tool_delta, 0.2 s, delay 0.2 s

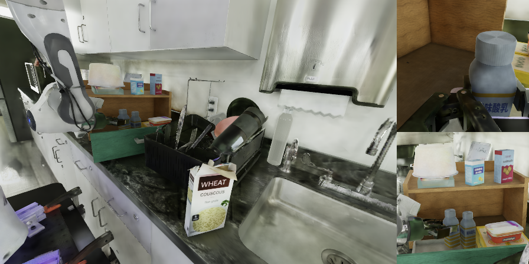R -365 240 787, 45 18 87, 89 -2 -46, 47. Camera 352, 3 32 95, 100 -9 0

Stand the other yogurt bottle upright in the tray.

R487490508503497501460
